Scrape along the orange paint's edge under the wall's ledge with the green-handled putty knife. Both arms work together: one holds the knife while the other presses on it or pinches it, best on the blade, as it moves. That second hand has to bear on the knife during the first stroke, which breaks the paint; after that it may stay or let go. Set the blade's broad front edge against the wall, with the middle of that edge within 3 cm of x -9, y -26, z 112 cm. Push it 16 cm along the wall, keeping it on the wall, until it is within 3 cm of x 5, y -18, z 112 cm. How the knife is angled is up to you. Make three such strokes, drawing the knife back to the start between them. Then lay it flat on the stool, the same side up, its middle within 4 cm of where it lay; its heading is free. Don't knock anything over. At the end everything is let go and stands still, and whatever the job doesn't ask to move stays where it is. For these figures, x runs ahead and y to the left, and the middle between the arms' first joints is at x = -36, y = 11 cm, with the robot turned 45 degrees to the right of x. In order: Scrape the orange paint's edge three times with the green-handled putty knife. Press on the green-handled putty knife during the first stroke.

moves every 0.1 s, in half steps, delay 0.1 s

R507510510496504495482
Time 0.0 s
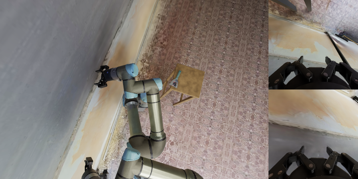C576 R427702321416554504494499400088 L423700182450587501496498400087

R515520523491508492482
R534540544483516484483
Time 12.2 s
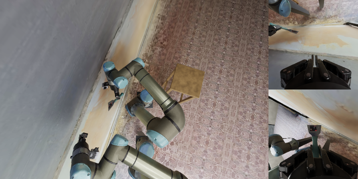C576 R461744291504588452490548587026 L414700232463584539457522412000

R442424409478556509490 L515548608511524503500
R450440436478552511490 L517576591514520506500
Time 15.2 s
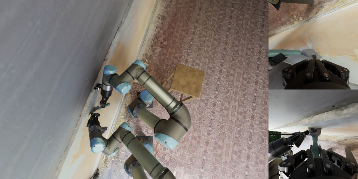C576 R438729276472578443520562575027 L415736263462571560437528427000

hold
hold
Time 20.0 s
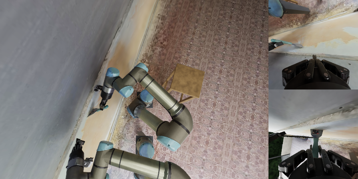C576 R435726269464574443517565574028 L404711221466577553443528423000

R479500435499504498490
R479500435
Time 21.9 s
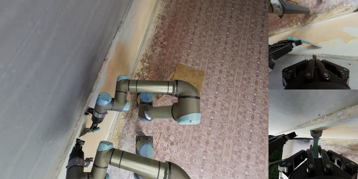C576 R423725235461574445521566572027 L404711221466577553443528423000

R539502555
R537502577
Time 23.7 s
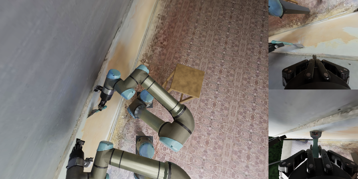C576 R433725268459574446522565572027 L404711221466577553443528423000

R479500435
R479500435
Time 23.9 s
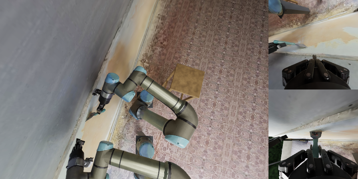C576 R431725261458574446523565572027 L404711221466577553443528423000

R478502433499502498490
R479502435
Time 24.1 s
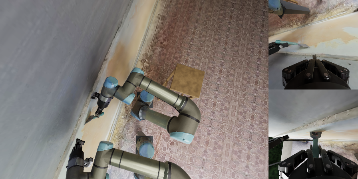C576 R429725257458574447523565572027 L404711221466577553443528423000

R479502435500504500490
R479502435
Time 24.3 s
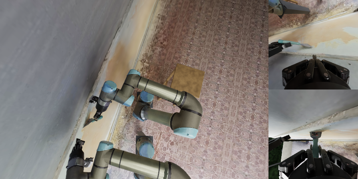C576 R427725251458574447524565572027 L404711221466577553443528423000

R479502435
R479502435
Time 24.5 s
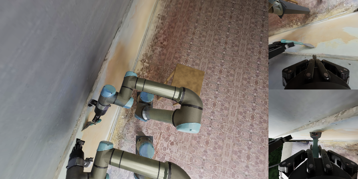C576 R425725245457574447524565572027 L404711221466577553443528423000

R481500449
R486500460
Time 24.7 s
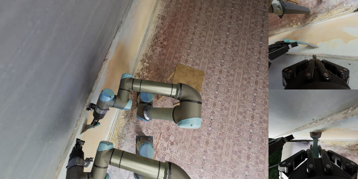C576 R423725240457574447524565572027 L404711221466577553443528423000

R493500483
R498500492
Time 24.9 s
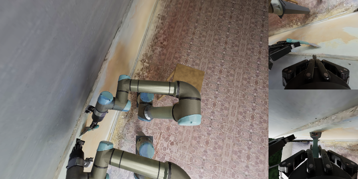C576 R422725237458574447524565572027 L404711221466577553443528423000

hold
hold
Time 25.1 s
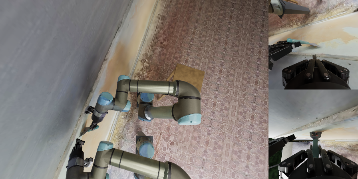C576 R422725238458574447524565572027 L404711221466577553443528423000

hold
R517500501
R532502503
R554522520506494498490
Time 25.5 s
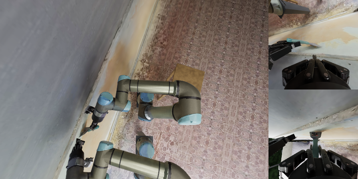C576 R425725238457574447524565572027 L404711221466577553443528423000

R562542534511490495490
R564572562521480492490
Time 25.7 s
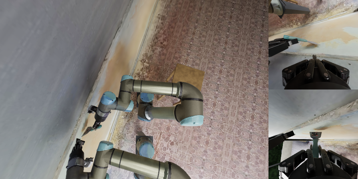C576 R431729242461577449522562576027 L404711221466577553443528423000

R561588578524474489490
R557598594526468488490
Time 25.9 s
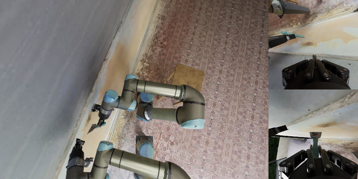C576 R435735247466581451518556580027 L404711221466577553443528423000

R559596595525468486490
R562594603523468487490
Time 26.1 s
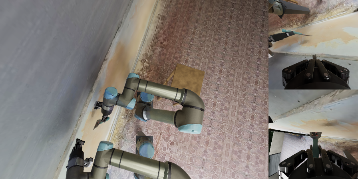C576 R441744256474585455512549586027 L404711221466577553443528423000

R563590607523468485490
R561580613519468486490
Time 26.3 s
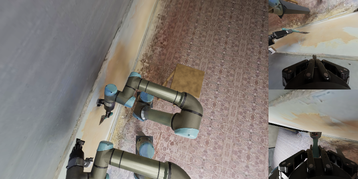C576 R446752265483589459505543590027 L404711221466577553443528423000

R557574616517466487490
R554564626511466488490
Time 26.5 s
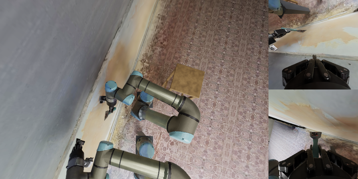C576 R451759276490592463497537593027 L404711221466577553443528423000

R553556628509468489490
R552546633504470493490
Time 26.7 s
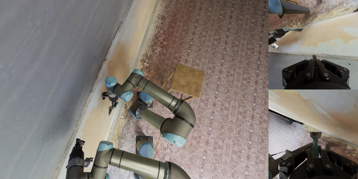C576 R456764288497594465489534593027 L404711221466577553443528423000

R552540633503472495490
R554534634497474497490
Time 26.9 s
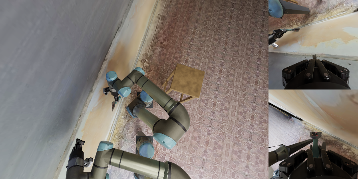C576 R461767300502594466481534592027 L404711221466577553443528423000

R556528634495476497490
R564524631492480500490
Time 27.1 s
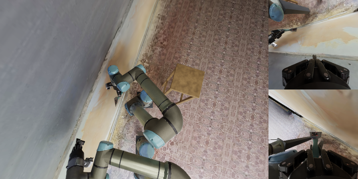C576 R466770312506593465474535590027 L404711221466577553443528423000

R568520630491480505490
R578518623490484509490
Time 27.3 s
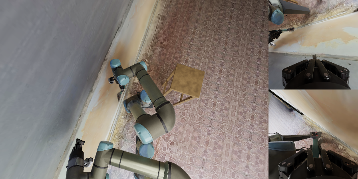C576 R473772326507592462467538586027 L404711221466577553443528423000

R584516621488484510490
R596514611488486514490
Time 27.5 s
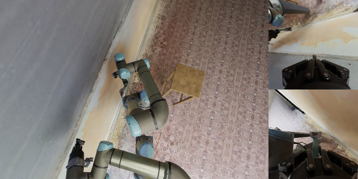C576 R479773334505592460463539584027 L404711221466577553443528423000

R602514605486486517490
R611514594487488520490
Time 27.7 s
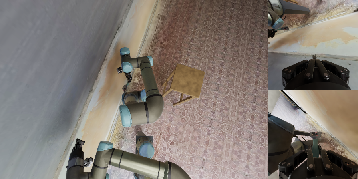C576 R490775346502589455456541580027 L404711221466577553443528423000

R617514591488490522490
R624514580488490524490
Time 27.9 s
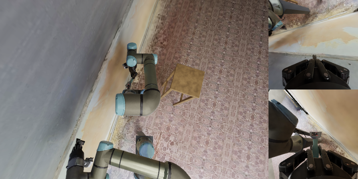C576 R498776352498588453451541577027 L404711221466577553443528423000

R628514573489490526490
R631514561491492528490
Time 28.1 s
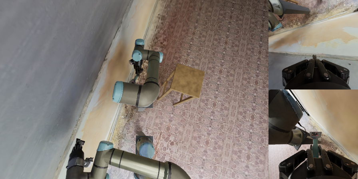C576 R513777361491586449444538574027 L404711221466577553443528423000

R634514556493492527490
R639518546493492527490
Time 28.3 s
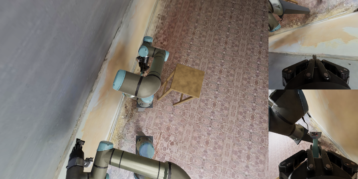C576 R522778365486584448441536572027 L404711221466577553443528423000

R641520540493490527490
R643524531494492529490
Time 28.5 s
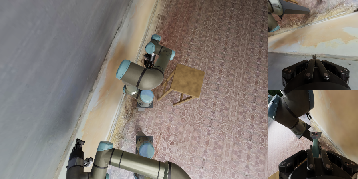C576 R534780369481582445436532570027 L404711221466577553443528423000

R641524527496490528490
R642528521496490528490
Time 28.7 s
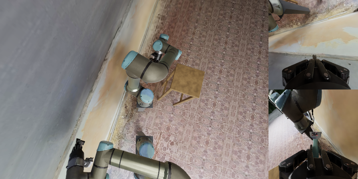C576 R547782371475579444432527568027 L404711221466577553443528423000

R641532517497488526490
R643536510495488525490
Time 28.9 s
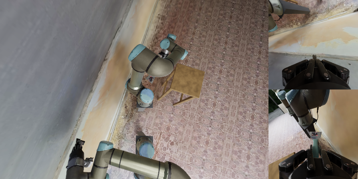C576 R560785373471576442427521565027 L404711221466577553443528423000

R642538506497486524490
R642540500495486525490
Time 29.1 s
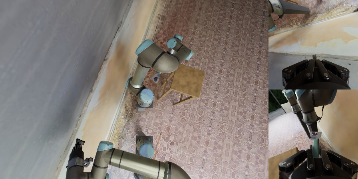C576 R576789374467572439422515561027 L404711221466577553443528423000

R641542496497484524490
R641544491496482522490
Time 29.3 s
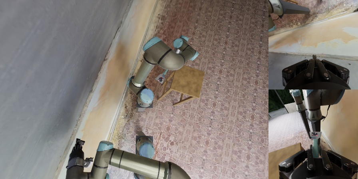C576 R586791374465570437419511558027 L404711221466577553443528423000

R641546490496480520490
R640548486496480520490
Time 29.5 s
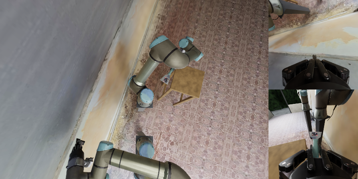C576 R602796373465566434414505551027 L404711221466577553443528423000

R639548484496480520490
R608562483496484516490
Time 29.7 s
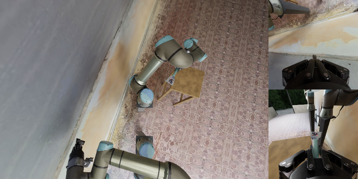C576 R612800372465564432412502547027 L404711221466577553443528423000

R578574487497488511490
R535576492497494505490
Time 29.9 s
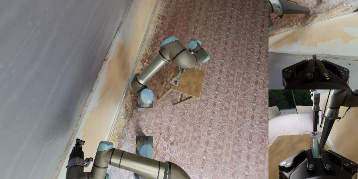C576 R619806371465562429410499543027 L404711221466577553443528423000

R520566496
R501550498
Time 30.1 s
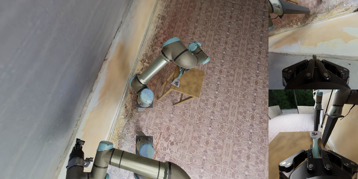C576 R622812370466561429409498542027 L404711221466577553443528423000

R499540496
R497526497
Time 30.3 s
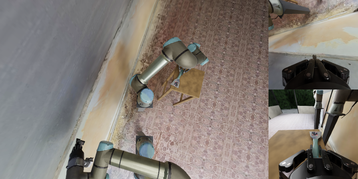C576 R622815370466561429409498542027 L404711221466577553443528423000

R497520497
R498512499
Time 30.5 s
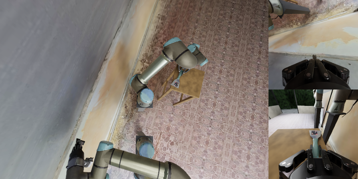C576 R622817370466561429409498542027 L404711221466577553443528423000

R498506499
hold
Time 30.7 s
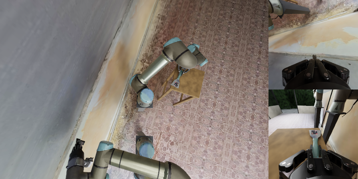C576 R622818370466561429409498542027 L404711221466577553443528423000

hold
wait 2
R499502498501498502540
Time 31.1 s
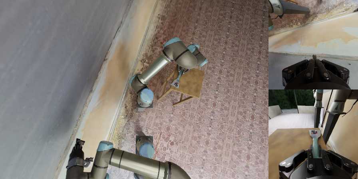C576 R622818370466561429409498542027 L404711221466577553443528423000

R500502500501498502540
R500500500500500500540
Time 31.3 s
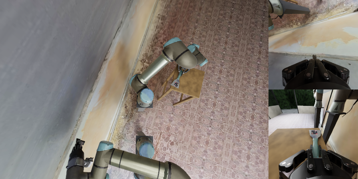C576 R621818370466561429409497542036 L404711221466577553443528423000

R500500500500500500534
R504486507500500500521
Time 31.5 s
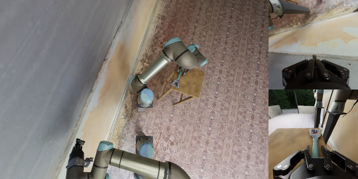C576 R621818370466561429409498542063 L404711221466577553443528423000

R506476515500500500507
R515450529
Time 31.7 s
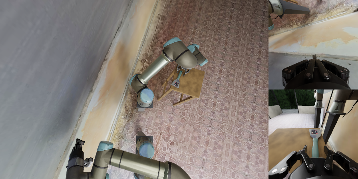C576 R622816371465561428409497542070 L404711221466577553443528423000

R518432539
R524418545
